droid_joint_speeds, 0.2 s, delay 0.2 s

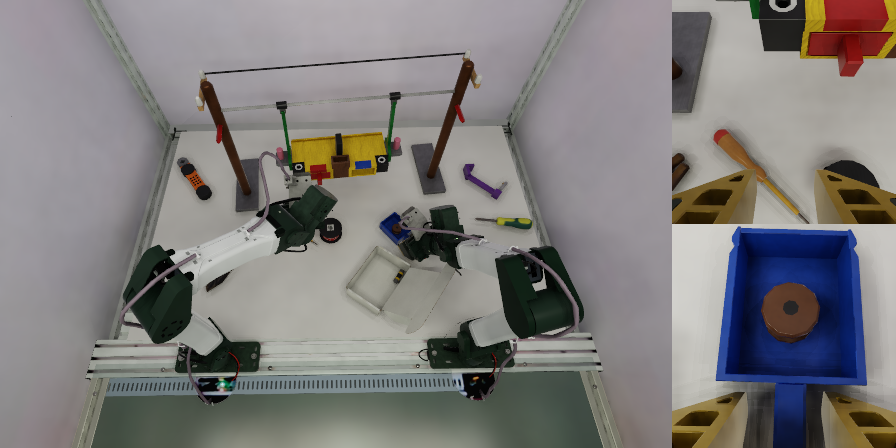R joints 13 84 29 0 -16 -21, 301 -190 17, 48 39 -78, 64 -77 1, 35. L joints -47 88 64 -31 -36 -40, 331 97 157, 74 7 -67, 9 -100 0, 29. Camera -172 10 950, 50 0 -87, -1 -100 -1

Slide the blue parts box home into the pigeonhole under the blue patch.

[0.00, 0.00, 0.00, 0.00, 0.00, 0.00, 0.63, 0.00, 0.00, 0.00, 0.00, 0.00, 0.00, 0.68]
